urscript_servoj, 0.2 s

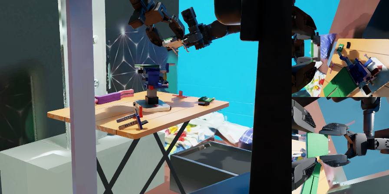R joints -38 -47 54 -78 -53 2 85, 360 -96 233, -35 93 -10, 89 29 -35, 64. L joints -72 33 -73 -106 -86 -64 -3, 356 -77 240, -8 -64 -76, 89 30 -34, 64. Camera -696 858 311, 78 -60 -20, -61 -79 0
servoj([-0.6601, -0.8239, 0.9480, -1.3649, -0.9282, 0.0422, 1.4751]) # right
rq_move(57) # right
servoj([-1.2577, 0.5803, -1.2819, -1.8532, -1.5005, -1.1099, -0.0439]) # left
rq_move(57) # left

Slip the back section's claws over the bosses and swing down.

rq_move(184) # right
servoj([-1.2577, 0.5795, -1.2819, -1.8516, -1.5008, -1.1104, -0.0423]) # left
rq_move(182) # left
